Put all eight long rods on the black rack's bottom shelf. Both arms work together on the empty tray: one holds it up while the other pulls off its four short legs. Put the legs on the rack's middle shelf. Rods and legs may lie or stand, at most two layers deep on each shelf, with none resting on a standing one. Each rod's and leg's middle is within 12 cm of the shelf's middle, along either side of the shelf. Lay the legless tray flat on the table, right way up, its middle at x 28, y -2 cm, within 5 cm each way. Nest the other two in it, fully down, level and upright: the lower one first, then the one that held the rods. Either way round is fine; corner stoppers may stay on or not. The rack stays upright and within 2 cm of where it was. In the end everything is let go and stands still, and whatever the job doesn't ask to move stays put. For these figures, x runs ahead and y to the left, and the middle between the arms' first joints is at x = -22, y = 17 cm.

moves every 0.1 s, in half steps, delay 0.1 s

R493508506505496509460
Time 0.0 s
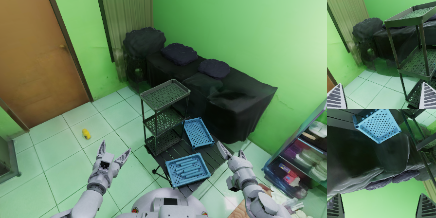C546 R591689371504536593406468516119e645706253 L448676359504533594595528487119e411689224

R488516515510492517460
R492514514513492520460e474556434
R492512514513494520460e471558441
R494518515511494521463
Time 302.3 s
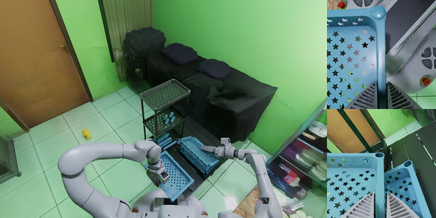C546 R577778422422545544563555555016e633747308 L501762344512598487425500434013e425638316

R519496523
R517496522
R516496519
R514496518
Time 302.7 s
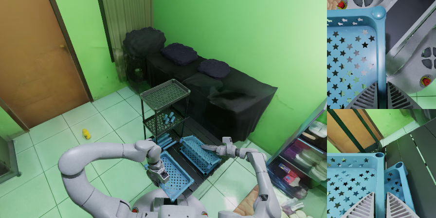C546 R581779426422545544563555555016e633746312 L501762344512598487425500434013e425638316

R512496518
R511496515
R509496514
R510498513
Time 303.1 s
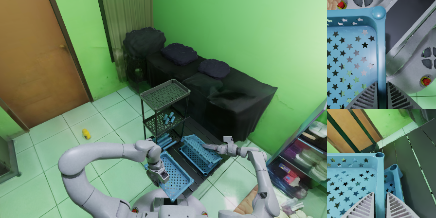C546 R583779428422545544563555555016e632746314 L501762344512598487425500434013e425638316

R508498512501502503490
R508496512
R505498509
R505498509
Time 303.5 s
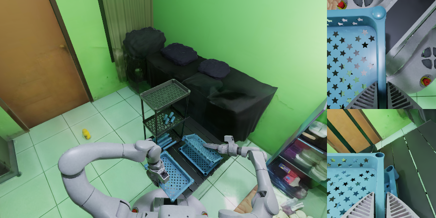C546 R585780430422544544563556554016e631746315 L501762344512598487425500434013e425638316

R503500508
R503500508
R503500508
R504500506
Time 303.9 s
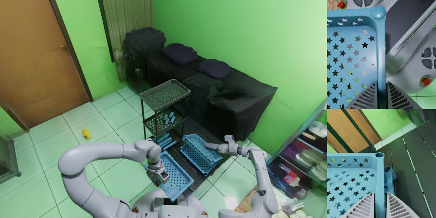C546 R586781431422544544563556554016e631746316 L501762344512598487425500434013e425638316

R504500506
R504500506
R502500505
R502500505
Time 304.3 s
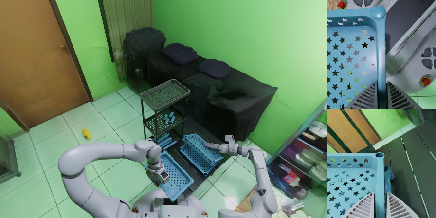C546 R586781431422544545563556554016e630745317 L501762344512598487425500434013e425638316

R502504505
R502504505e504492500
R500502504e507492498
R508494507
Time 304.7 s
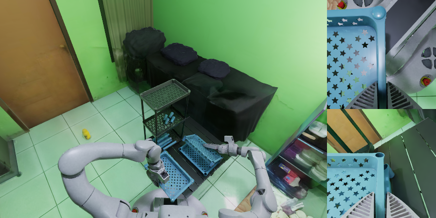C546 R586783431422544544562556555016e630745317 L501762344512598487425500434013e425638316

R504494506
R501496503
R501496503
R501496503
R501496503
R501496503
R501496503
R501496503
R501496503
hold
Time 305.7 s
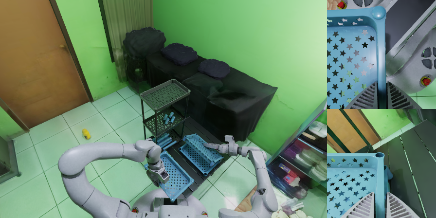C546 R587782432422544544562556555016e631745317 L501762344512598487425500434013e425638316

hold
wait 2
R500504500503498499490
R499508502
R500510500
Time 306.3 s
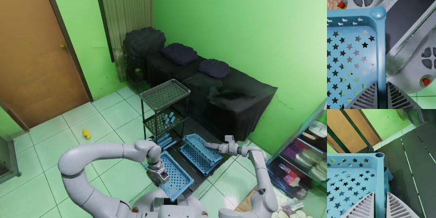C546 R587783432422544545562555556016e631745317 L501762344512598487425500434013e425638316

R500508500
R500510500
R498512499
R500508500
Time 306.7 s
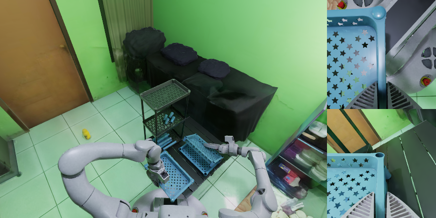C546 R587784432422543545562555556016e630745317 L501762344512598487425500434013e425638316

R502508501
R501508503
R503504503
R500504500505500493490e511492489
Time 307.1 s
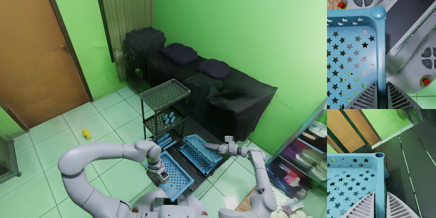C546 R587785433422543545562555556016e630745317 L501762344512598487425500434013e425638316

R498504499509500488490
R498506493510498485490
R498506493512498485490
R498506495515500484490
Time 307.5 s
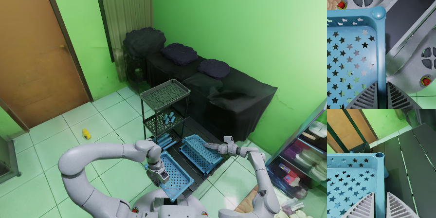C546 R587785433425546548566546559016e633744313 L501762344512598487425500434013e425638316

R498510493516500482490
R497512490516500481490
R497510490517500479490
R496512488515498478490
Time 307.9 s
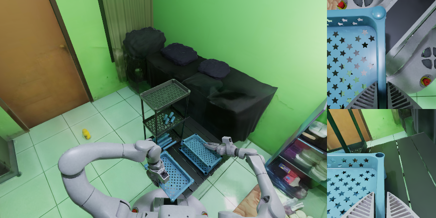C546 R587785434432549554571529564016e636744306 L501762344512598487425500434013e425638316

R496512488514498480490
R498510493514500482490e502512468
R499512491513500484490e496520473
R494520487510500487490
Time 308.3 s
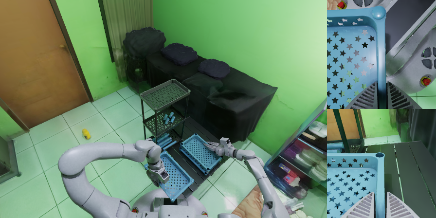C546 R587784433439551561574509566016e638744298 L501762344512598487425500434013e425638316

R495520490510498487490
R497512492506498490490
R498508495503500493490
R500504496501500496520e490520494
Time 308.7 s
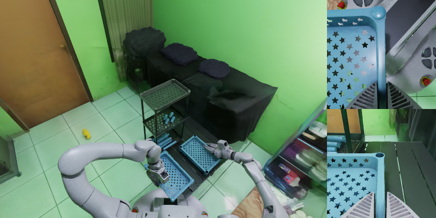C546 R586786432443552563574501567016e638745295 L501762344512598487425500434013e425638316

R501504496501500498520e488524497
R498512495497500501516
R500510496
R501506496
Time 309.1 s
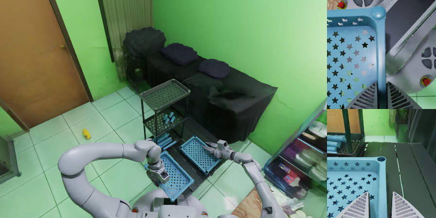C546 R586786432443552564574500567034e637747295 L501762344512598487425500434013e425638316

R503506497
R503506497
R503506497
R503506497
R503506499
R503506499
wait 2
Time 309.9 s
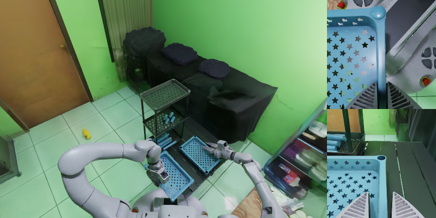C546 R586786432443552563574500567034e637747295 L501762344512598487425500434013e426638316

R501490498 L508500507
R501478498 L518500516503500497490
R500470500 L523502518505500493490
R500472500 L524502516504500495490
R504468501e497504507 L523502518504500495490
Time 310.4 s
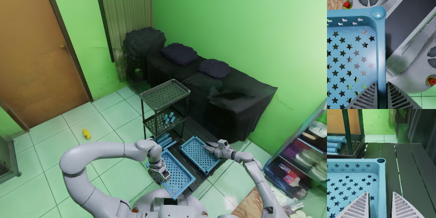C546 R587783432443553563575501567034e638746295 L504762347514598490425504434013e427638317

R510468502e494506509 L523502518504500495490
R514476501 L523502518502500494490
R520478504 L522502520504500495490
R528480505501498498500 L522502520504500495490
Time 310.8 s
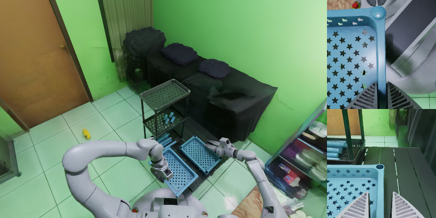C546 R588778432442552563574501567034e637746296 L509762351518598492426508434013e428638319

R530478505 L522502520504500495490
R528478507e498500510 L522502520505500493490
R526480504e496504511 L524502520505502493490
R526480504 L524502520506502496490
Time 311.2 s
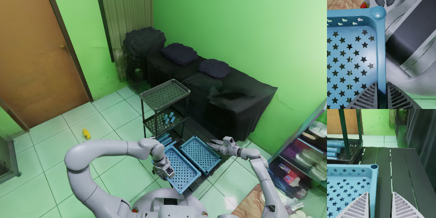C546 R594774432442553562573500568034e638744298 L514762355522597496426514434013e429638321

R526482504500498500500 L524502522506500496490
R528478507 L522504521504500495490e497512518
R525478508 L520502521504500495490e495514519
R526480506e497502512 L520504521504500495490
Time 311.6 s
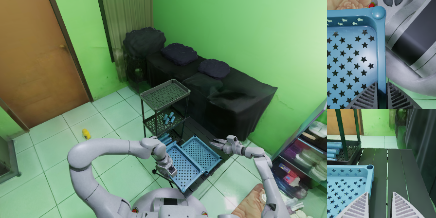C546 R599771432442553561573501569034e638743300 L518763358525597498426518435013e430639323

R526482504e495504513 L521502523506500496490
R524478505502498501500 L521502523506500496490
R526478506 L521502523506500496490
R526478506 L523502524504500495490
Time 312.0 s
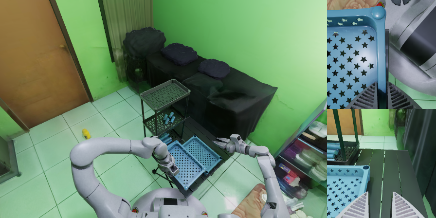C546 R604769432441553561572501569034e638742302 L523763362529596502427523436013e431640325

R528478505 L523502524505500493490
R526480504 L524504522507500494490
R524482505501498498500 L521502517506500496490
R516486504 L521502519506500496490e500512517
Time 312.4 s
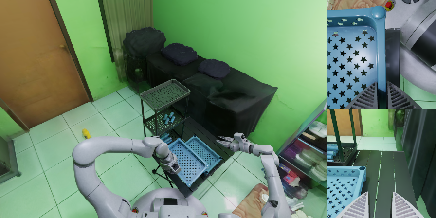C546 R609766433441554560572501570034e639740303 L527763366532595505428528436013e432641328

R507488505 L522502521504500495490e499516519
R501494503 L521506523504500495490
L523502524506500496490
L524502522506500496490
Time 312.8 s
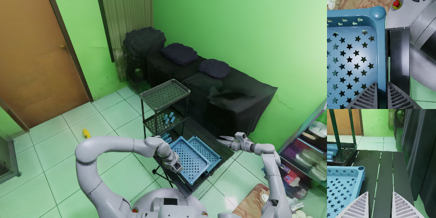C546 R610765433441553560572500570034e639739304 L531763370535593507429532437013e433643330

L521502523504500495490
L520502521504500495490
L522502520505500493490
L524502520507500494490
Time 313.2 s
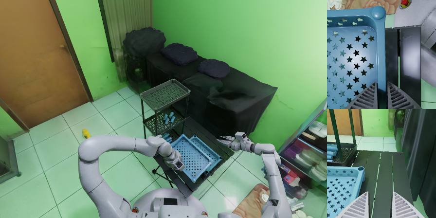C546 R610764433441553560571500570034e639739304 L536763374539592511431537438013e434644333

L524502522506500496490
L524502522506500496490e503514519
L523502524506500496490e501518520
L519504523504500495490
